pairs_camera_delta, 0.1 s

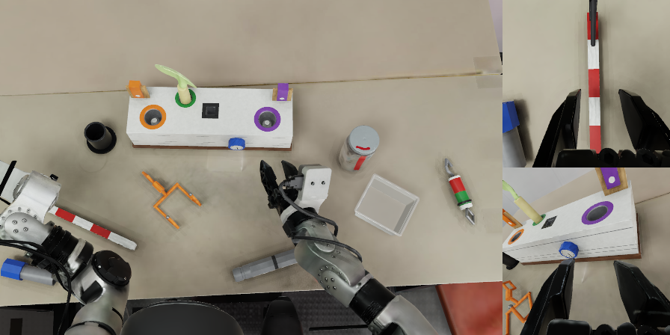R 41 -2 888, -34 -75 56, 86 -2 50, 38. L -386 49 898, -44 6 89, 42 -87 26, 37. Camera 924, 0 -29 -96

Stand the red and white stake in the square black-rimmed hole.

R: position x=+0 y=+0 z=+0 grip=+1 | L: position x=-3 y=+2 z=+6 rotation rx=+0.1 ry=-0.2 rz=-0.3 grip=+1
